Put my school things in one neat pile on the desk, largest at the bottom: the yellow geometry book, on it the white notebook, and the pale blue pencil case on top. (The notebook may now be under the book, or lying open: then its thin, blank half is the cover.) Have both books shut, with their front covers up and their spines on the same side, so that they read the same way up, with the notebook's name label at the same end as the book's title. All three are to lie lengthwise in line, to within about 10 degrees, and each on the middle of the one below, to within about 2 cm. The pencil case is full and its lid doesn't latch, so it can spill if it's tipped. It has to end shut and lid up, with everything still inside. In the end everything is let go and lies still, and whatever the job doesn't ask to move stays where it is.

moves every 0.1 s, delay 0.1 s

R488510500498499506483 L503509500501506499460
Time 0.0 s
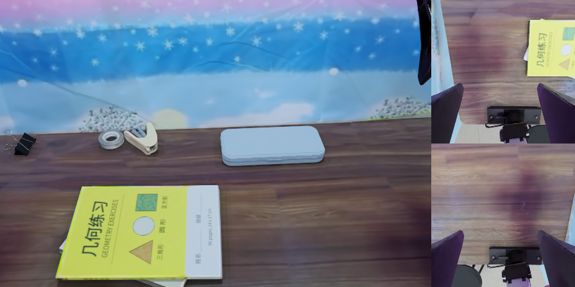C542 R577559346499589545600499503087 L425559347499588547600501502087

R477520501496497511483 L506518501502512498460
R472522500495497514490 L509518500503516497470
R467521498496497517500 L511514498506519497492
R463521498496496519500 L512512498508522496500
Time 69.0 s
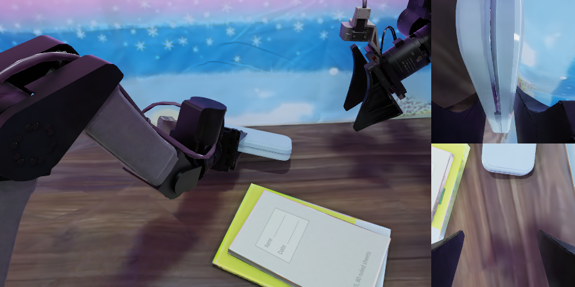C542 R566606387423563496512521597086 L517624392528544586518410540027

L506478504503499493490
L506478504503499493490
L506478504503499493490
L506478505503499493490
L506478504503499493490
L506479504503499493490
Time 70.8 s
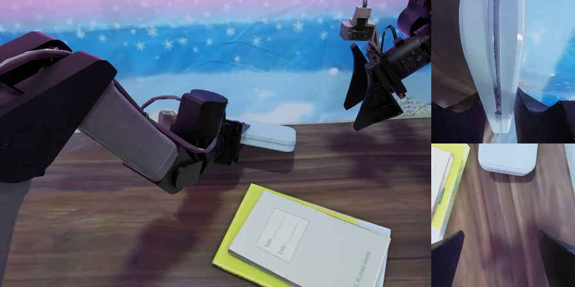C542 R566605387423563496512520597086 L519620392529541587514409538027

hold
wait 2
L503497486500502500490
L508494472500504500490
L510494466500505500490
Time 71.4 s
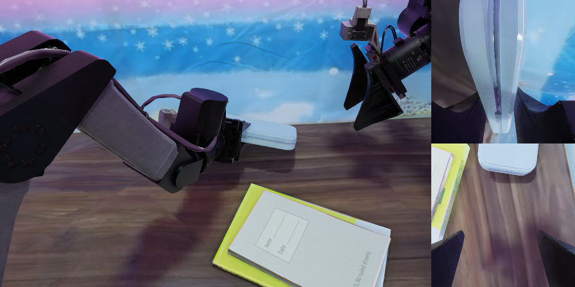C542 R566605387423563496512520597086 L520618392530539587513408537027

L511502458498506502490
L508513455496506503490
L503518459496504504490
L503517458496504504490
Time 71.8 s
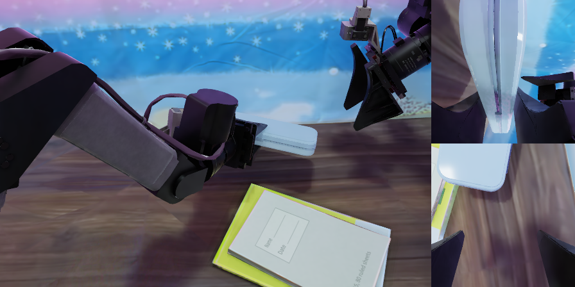C542 R566605387423563496512520597086 L526612381538537585514407534027

L503515457497504503490
L502513462497503503490
L503514460497503504490
L502516459497503504490
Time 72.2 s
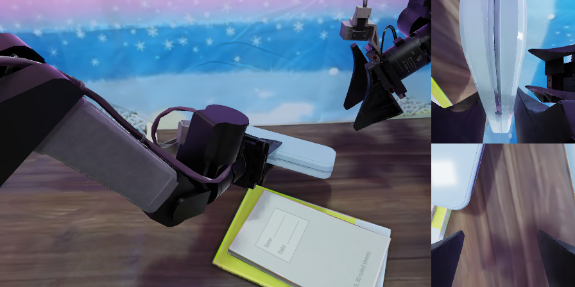C542 R566605387423563496512520597086 L531611369545536582516407533027

L500518462497502504490
L500519461497503505490
L500518460497503504490
L499518463498502504490
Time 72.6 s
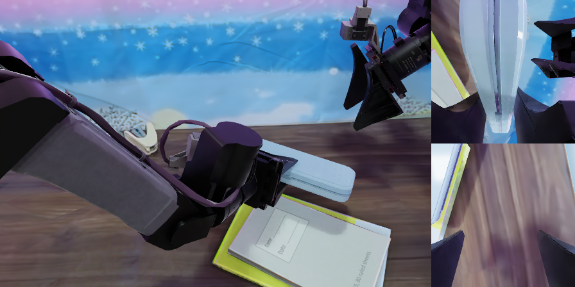C542 R566605387423563496512520597086 L535610356550537578519407532027

L500518462498502504490
L499520464498502505490
L498520466498502505490
L494520477498500505490
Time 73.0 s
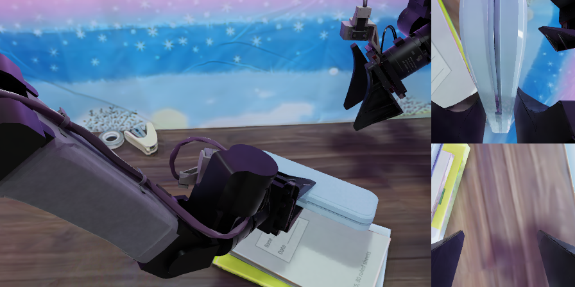C542 R566605387423563496512520597086 L540609344556536575520407530027

L492521482498499505490
L491522484498499505490
L491522482498499505490
L492521483498499505490
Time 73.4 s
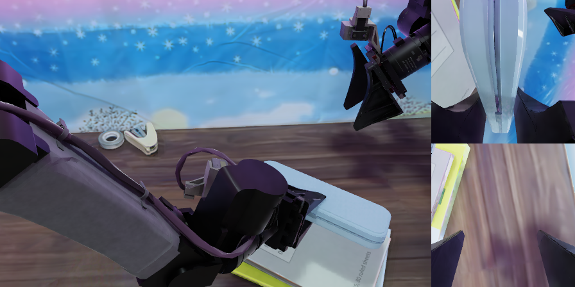C542 R566605387423563496512520597086 L542610339558536573521407530027

L491520486499499505490
L490520488499499505490
L489521489499499505490
L490521489498499506490
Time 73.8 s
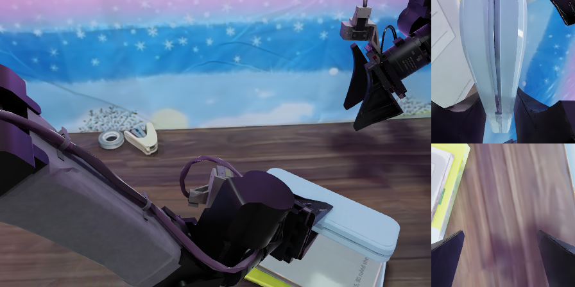C542 R566605387423563496512520597086 L544610335560536572521407529027

L490521489498499506490
L489521491498498506490
L488521494499498506490
L487522496499497506490
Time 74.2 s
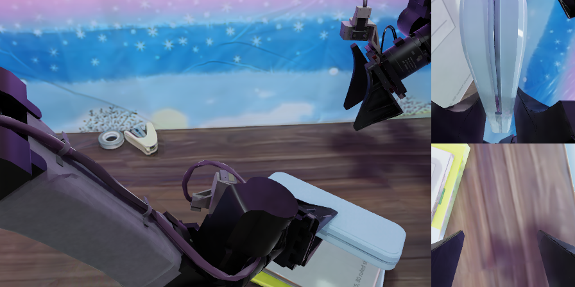C542 R566605387423563496512520597086 L545610332561536571521407529027

L487522497499497506490
L487522497498498506490
L487522497498498506490
L489519498499498505490
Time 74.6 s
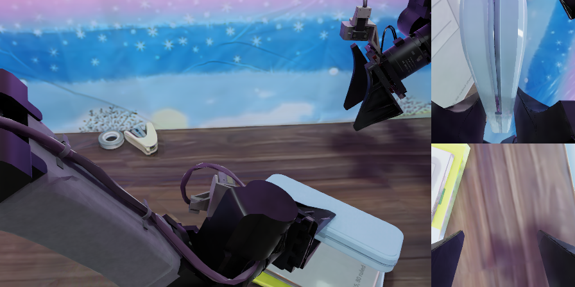C542 R566605387423563496512520597086 L543611332560537571522407529027

L493513499499499504490
L497509499
L499506499
L499506500
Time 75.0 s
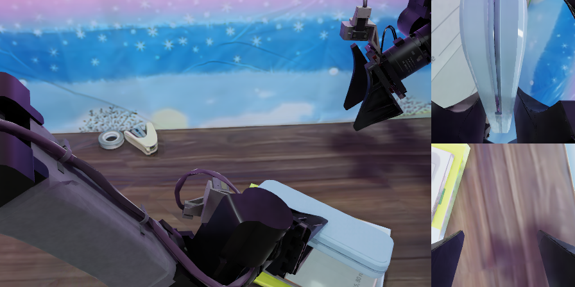C542 R566605387423563496512520597086 L541614331558539572524408530027

L499505500
L499505500
L499505500
L499504500
L500504500
L500504500
L500503500
L500503500
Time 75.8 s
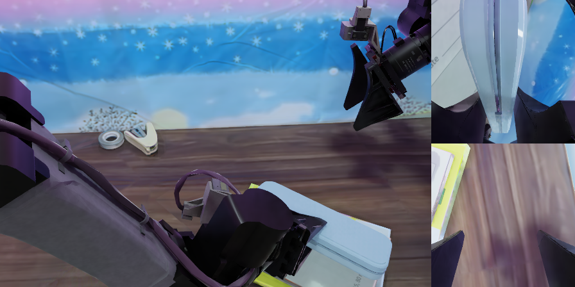C542 R566605387423563496512520597086 L541614331557539572525408531027

hold
hold
hold
hold
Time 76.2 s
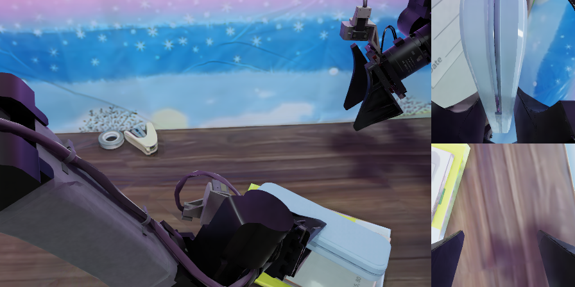C542 R566605387423563496512520597086 L541615331557540572526408531027

hold
L501503504500496500490
L502507508500492500490
L502509508500492499490
L504504507501494498490
L506499505502496497490
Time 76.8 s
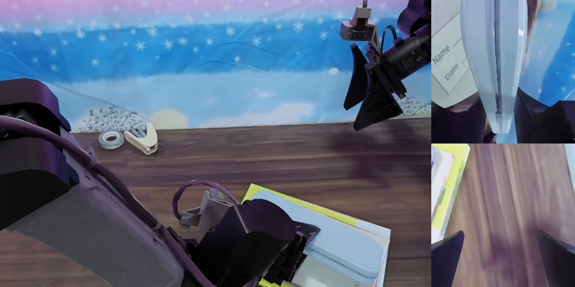C542 R566605387423563496512520597086 L540620332553542573526409534027

L505500504502497499490
L504497504502498500540
L504494503502499500540
L504492503503499500540
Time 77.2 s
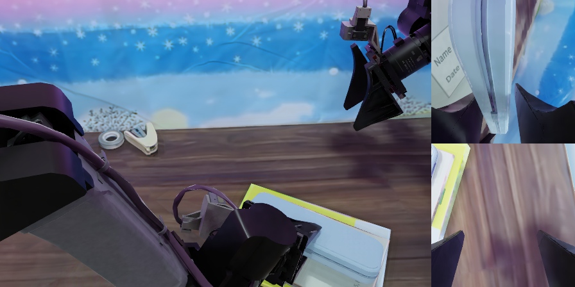C542 R566605387423563496512520597086 L540620333553541574523409534049

L504491503502499500516
L504491503502499500511
L504493502
L500494494
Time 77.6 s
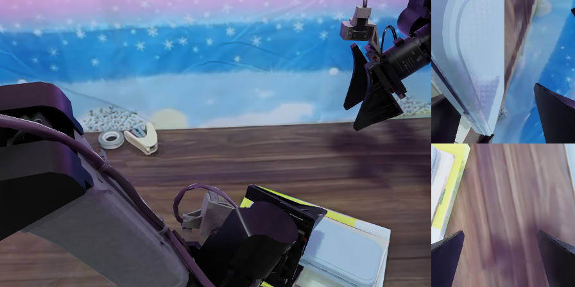C542 R566605387423563496512520597086 L541619333552540575522408533079

L497494487
L493494480
L490495475
L486495474
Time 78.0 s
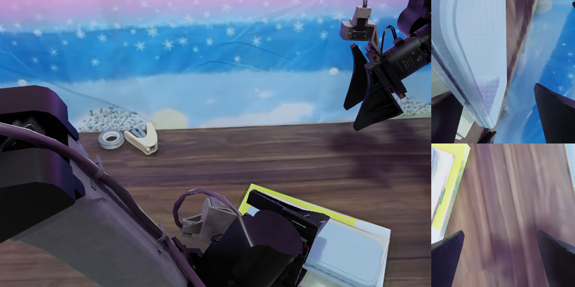C542 R566605387423563496512520597086 L541619329552540575524408532080

L485495475
L485494476
L485493477
L485487482
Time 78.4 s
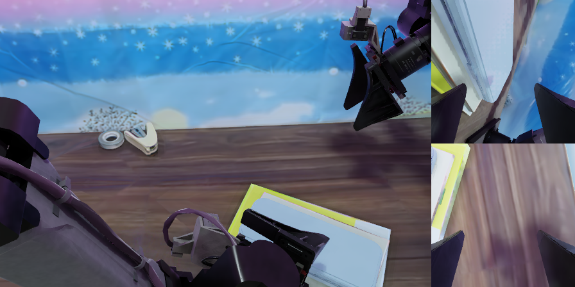C542 R566605387423563496512520597086 L538618320554540574524408532080

L486481487
L488467490501497498500
L489458489501498498500
L493452490501498497500
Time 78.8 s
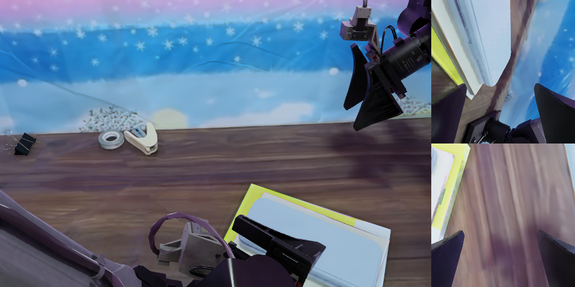C542 R566605387423563496512520597086 L534613314552542575527409532080

L498446491501498494500
L503457495501498493500
L503473499501498494500
L502488501501498497500
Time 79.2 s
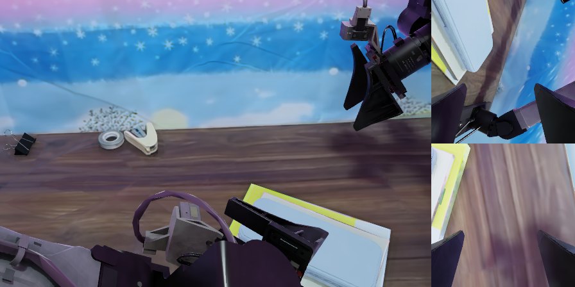C542 R566605387423563496512520597086 L532601312552540575525409532080

L501492500
L501492500
L502492499
L502492500
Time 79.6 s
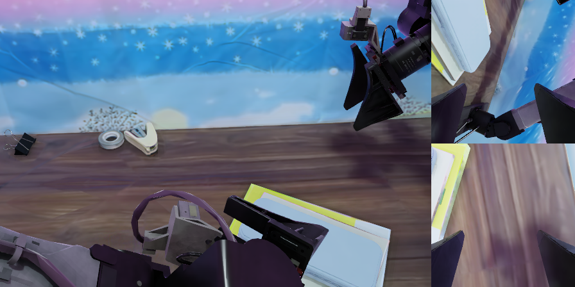C542 R566605387423563496512520597086 L532600312551540576524408532080

L502493500
L500496500
L500497500
hold
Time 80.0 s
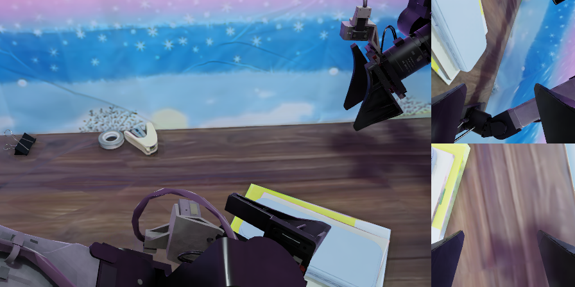C542 R566605387423563496512520597086 L533599312552539576523408531080

hold
hold
hold
hold
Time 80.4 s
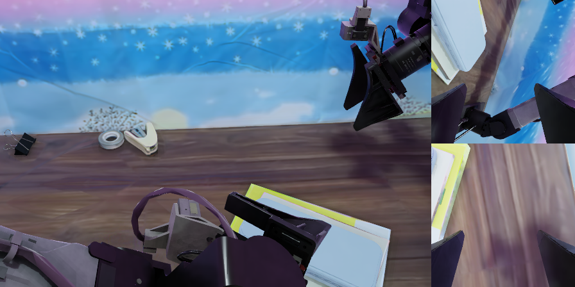C542 R566605387423563496512520597086 L533598312552539576523408531080

hold
hold
hold
hold
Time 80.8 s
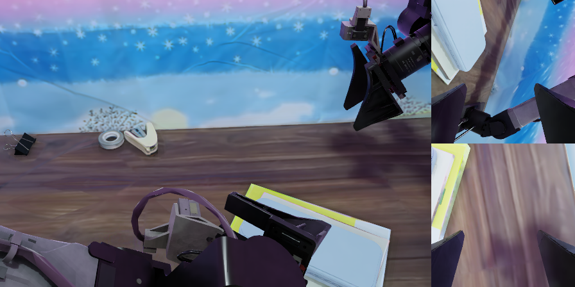C542 R566605387423563496512520597086 L533598312552539576523408531080

hold
hold
hold
hold
